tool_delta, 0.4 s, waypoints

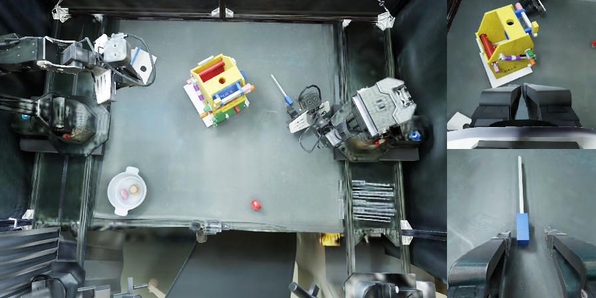R 244 1051 368, -43 53 74, 86 -2 51, 33. L -202 738 311, 65 76 6, 11 -1 -99, 0. Camera 1064, 1 98 19, 100 -1 0

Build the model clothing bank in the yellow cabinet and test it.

R498499504500501502499 L500500500
